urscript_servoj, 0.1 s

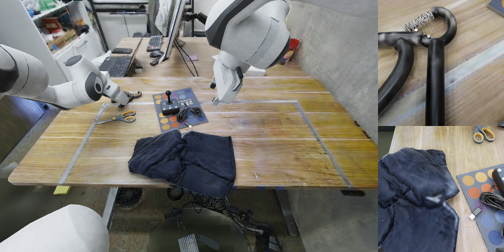R joints 11 1 5 -131 34 134 -52, 499 -53 261, 0 42 -91, 100 0 0, 77. L joints 43 56 -34 -92 22 155 83, 721 398 58, 33 -20 -92, -51 -86 0, 49. Camera 11 24 616, 69 1 -73, 0 -100 -2
servoj([0.1977, 0.0141, 0.0819, -2.2840, 0.5924, 2.3348, -0.9121]) # right
rq_move(3) # right
servoj([0.7557, 0.9802, -0.5906, -1.6102, 0.3813, 2.7044, 1.4459]) # left
rq_move(96) # left

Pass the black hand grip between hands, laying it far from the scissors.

rq_move(0) # right
servoj([0.7248, 1.0701, -0.5693, -1.5368, 0.3850, 2.7344, 1.4571]) # left
rq_move(95) # left
